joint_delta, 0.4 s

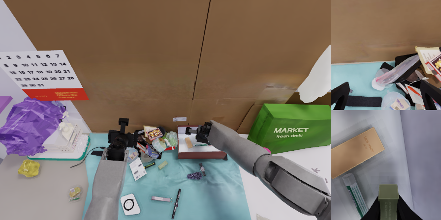R joints -40 -18 65 42 12 -21 35, 682 -145 50, 31 11 -94, 94 -19 29, 19. L joints -6 8 -1 -99 -1 41 -1, 594 271 246, 79 8 -61, -2 -99 -15, 89. Torso joints -75. Base. Camera 158 60 968, 63 1 -77, 1 -100 -1

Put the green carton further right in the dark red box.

R501513499475498511496516 L500500500500500500500501 B500500500
